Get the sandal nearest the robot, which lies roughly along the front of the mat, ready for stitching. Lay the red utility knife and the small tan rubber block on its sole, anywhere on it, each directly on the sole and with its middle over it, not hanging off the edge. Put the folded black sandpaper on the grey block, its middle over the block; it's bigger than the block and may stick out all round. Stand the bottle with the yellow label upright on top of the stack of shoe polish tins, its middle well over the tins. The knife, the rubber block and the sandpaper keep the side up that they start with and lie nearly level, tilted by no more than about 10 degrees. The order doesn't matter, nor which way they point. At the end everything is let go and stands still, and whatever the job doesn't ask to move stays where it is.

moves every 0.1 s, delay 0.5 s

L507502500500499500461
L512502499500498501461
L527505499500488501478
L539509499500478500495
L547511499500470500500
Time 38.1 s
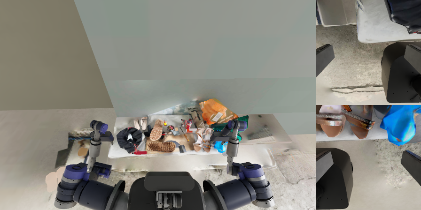C550 R631783382501600500600499500090e640768325 L395782379502600500600498499090e388770324

L549511499499465500500
L551510499499464500500
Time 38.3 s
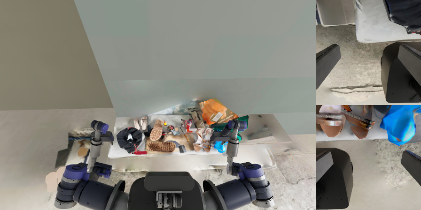C550 R631783382501600500600499500090e640768325 L398783379502600500600498500055e391770324

L551510499500463501500
L551511499500464501500
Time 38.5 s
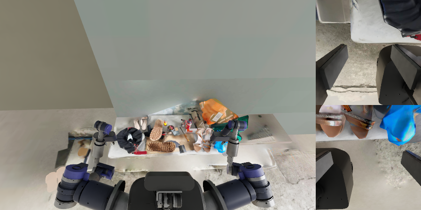C550 R631783382501600500600499500090e640768325 L406785379502600501599498517053e399771323

L551511499500464500500e536495487
L550511499499463500500e529495488
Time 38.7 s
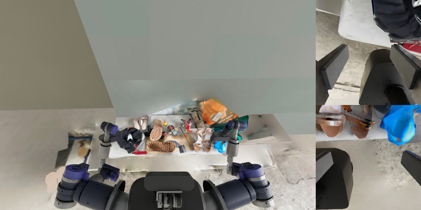C550 R631783382501600500600499500090e640768325 L417787379502600501591498542052e410772321

L549511498499464500500
L547516498500466500500
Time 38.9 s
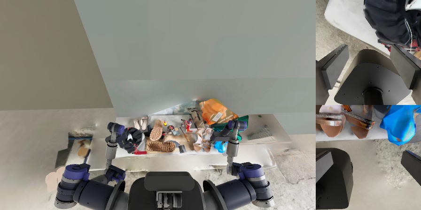C550 R631783382501600500600499500090e640768325 L427789379501600501575499566052e422771318

L545521499500468500500e506499493
L529527499499481501500e491505496
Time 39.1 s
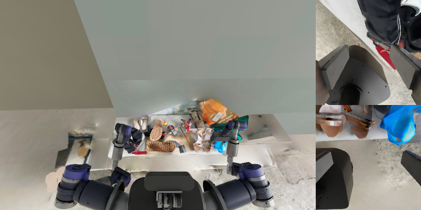C550 R631783382501600500600499500090e640768325 L439791380501600501554498584052e431770315

L513530499499493501500
L503523499500497501500
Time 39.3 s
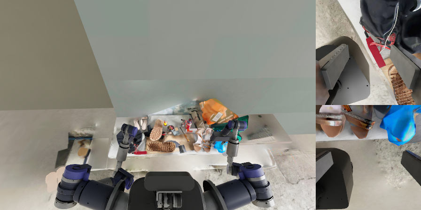C550 R631783382501600500600499500090e640768325 L449794380501600500528499596052e437769312

L499515499
L497507500e482505505
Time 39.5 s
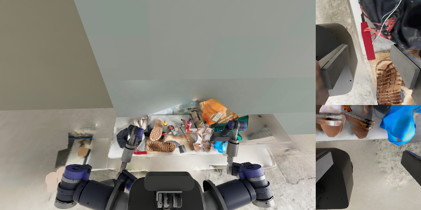C550 R631783382501600500600499500090e640768325 L460798380501600501503499600052e441768310

L497502500e483504507
L495500501
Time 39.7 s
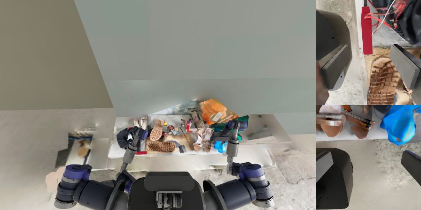C550 R631783382501600500600499500090e640768325 L464804380501600500498500600052e439769309

L497500500
L497500500
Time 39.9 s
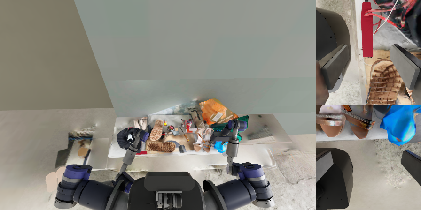C550 R631783382501600500600499500090e640768325 L464807380501600501498499600052e438770308

L498500500
hold
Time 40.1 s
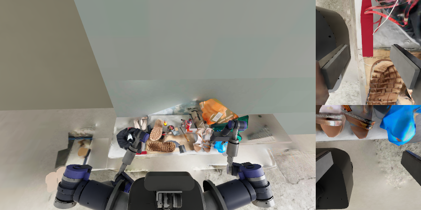C550 R631783382501600500600499500090e640768325 L464808380500600501497499600052e436770309

hold
L500507499
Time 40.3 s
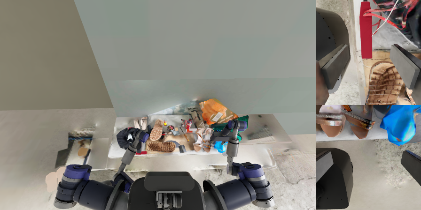C550 R631783382501600500600499500090e640768325 L464808380500600501498499600052e435771309

L500514498
L500529497499499499500e479508496
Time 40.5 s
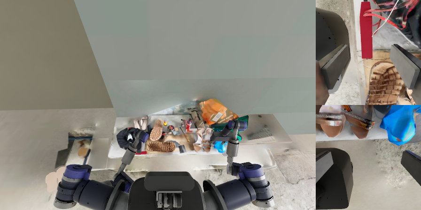C550 R631783382501600500600499500090e640768325 L464808380500600501497499600052e435771309

L501541497499498499500e472509495
L498541498
L499534499
L500523499e481504502
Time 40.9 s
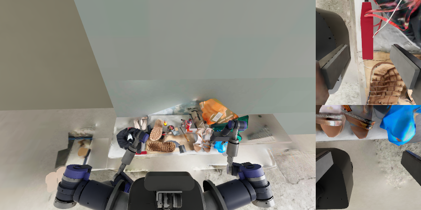C550 R631783382501600500600499500090e640768325 L464810379500600501497499600052e433771308

L500515499e478503507
L498507500
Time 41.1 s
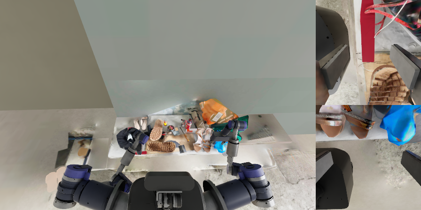C550 R631783382501600500600499500090e640768325 L464819379501600500495500600052e429773307

L499502500
hold
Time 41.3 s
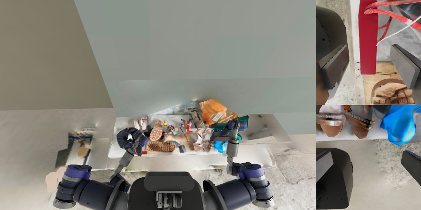C550 R631783382501600500600499500090e640768325 L464826379501600500495500600052e425774306

hold
L500502500
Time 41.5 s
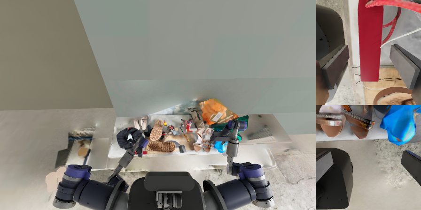C550 R631783382501600500600499500090e640768325 L464829379501600500495500600052e422775306

L500504500
L499503500500500500460
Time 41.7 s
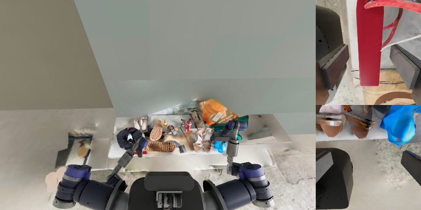C550 R631783382501600500600499500090e640768325 L464830379501600500496500600052e421775307

L499501500500500500460e492500504
L500500500500500500466e492500505
L499500500500500501473
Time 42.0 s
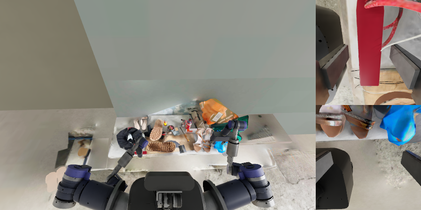C550 R631783382501600500600499500090e640768325 L464830379501600500496500600052e421775307

L500500500500500500473
L500500500500500500473
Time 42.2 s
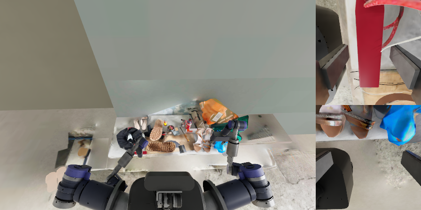C550 R631783382501600500600499500090e640768325 L464831379501600500496500600034e420775307

L501493500
L502485500
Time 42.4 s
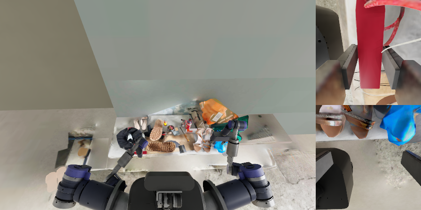C550 R631783382501600500600499500090e640768325 L464831379501600500496500600028e419775308

L505469500
L508456500e501493520
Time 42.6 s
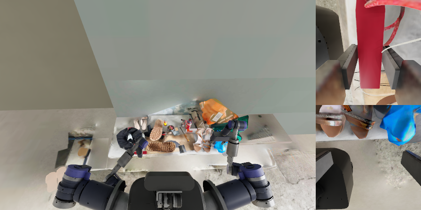C550 R631783382501600500600499500090e640768325 L464831379501600500496500600028e419775308

L519460505e505490527
L527469510501502500490
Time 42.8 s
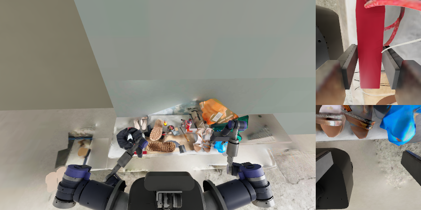C550 R631783382501600500600499500090e640768325 L464831378501600500496500600028e419775308

L541483515
L553493519501502500490
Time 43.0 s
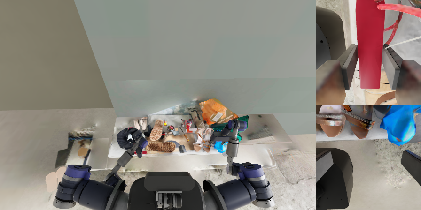C550 R631783382501600500600499500090e640768325 L464825378500600499495501600028e420774310

L557497521501503500490e527474534
L558498522e526469537
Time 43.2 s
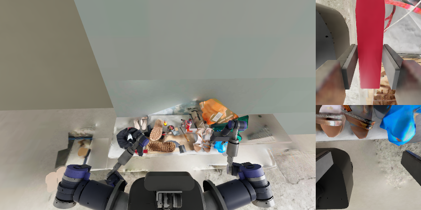C550 R631783382501600500600499500090e640768325 L468816379500600500495500600028e422772315

L548504520500502500490
L540509517
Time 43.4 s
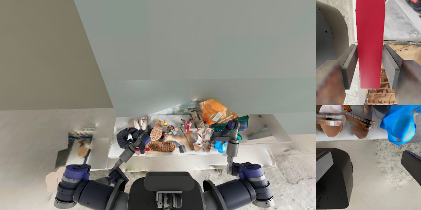C550 R631783382501600500600499500090e640768325 L476812382500600500496500600028e427769320

L524515509
L510518505e499494509
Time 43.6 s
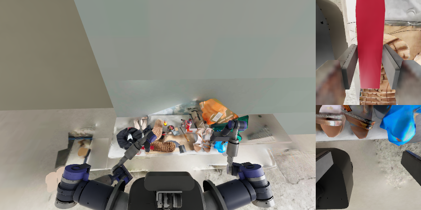C550 R631783382501600500600499500090e640768325 L489812385501600500499500600028e433764326

L503515502e492497509
L498511501
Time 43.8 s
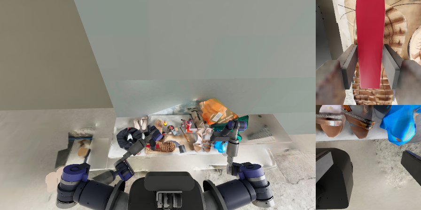C550 R631783382501600500600499500090e640768325 L499812390501600500500500600028e438758332

L499505501
hold
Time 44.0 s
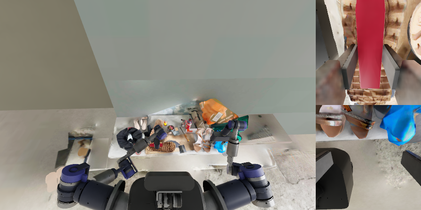C550 R631783382501600500600499500090e640768325 L506815393502600501500499600028e441755334

hold
hold
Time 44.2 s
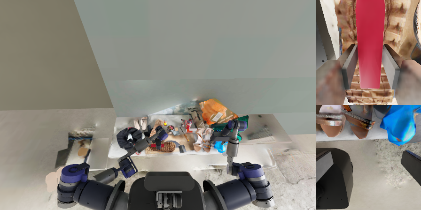C550 R631783382501600500600499500090e640768325 L505820392501600500500500600028e441754335

R494501505500500500460 L499500500500501501515
R488503510500500500460 L500500500500501501515
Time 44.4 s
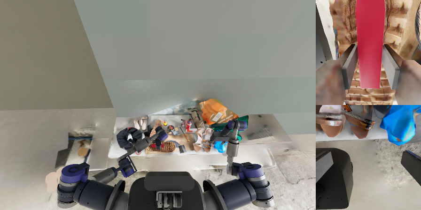C550 R631783382501600500600499500090e640768325 L506820393501600500500500600028e440754336

R474505521501499500470 L500500500500500500510
R462507529502499500489 Le493499506
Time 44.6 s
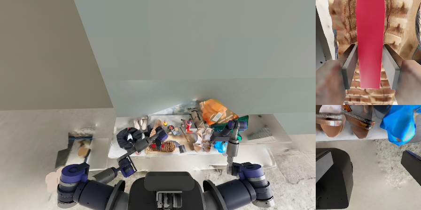C550 R631783382501600500600499500090e640768325 L506820393501600500500500600028e440754336

R454509535503498500495 L500493500e493497509
R451510538504497501500 L499487500
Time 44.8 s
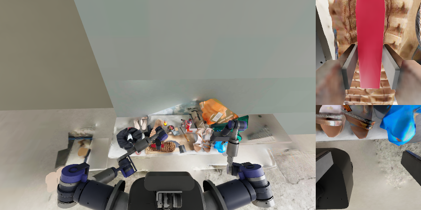C550 R631783382501600500600499499073e639768326 L505820393501600500501500600032e440754336

R450509539505497501500 L499472499
R450509539505498500500 L497460499
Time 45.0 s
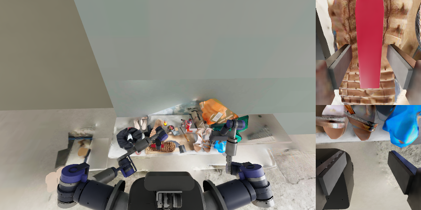C550 R626784386501600501600499500048e635768328 L505820393500600500501500600044e440754336

R450509539504498500500 L487457498
R450509538504497501500 L477460495
